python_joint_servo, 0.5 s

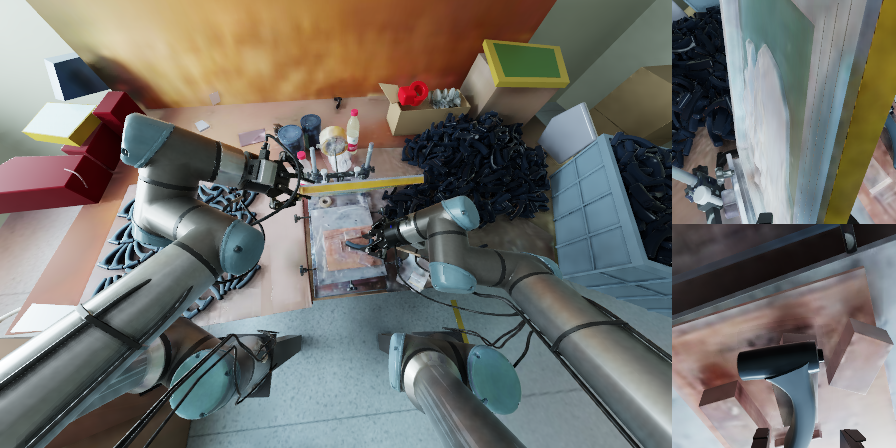R joints 82 -107 142 -128 -56 -85, 345 -74 145, 12 54 -83, -97 22 1, 43. L joints 64 -107 125 -146 -119 -100, 421 99 340, 25 -67 -69, -82 23 -52, 36. Camera 106 29 741, 46 -1 -89, -1 -100 0
right.servo_j([1.423, -1.866, 2.481, -2.232, -0.985, -1.476])
right.gripper.move(0.043)
left.servo_j([1.112, -1.866, 2.189, -2.542, -2.082, -1.746])
left.gripper.move(0.036)

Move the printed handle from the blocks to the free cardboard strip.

right.servo_j([1.432, -1.852, 2.490, -2.260, -0.979, -1.474])
right.gripper.move(0.042)
